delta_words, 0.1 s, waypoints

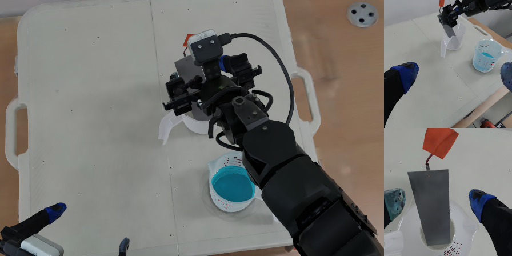R 8 799 427, -31 60 73, 92 0 40, 70. L -130 687 138, 47 28 84, 88 -6 -47, 93. Camera 913, 0 93 37, 100 0 0

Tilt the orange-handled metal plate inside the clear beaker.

R left 7 down 4 away 9 ccw 1 open 1
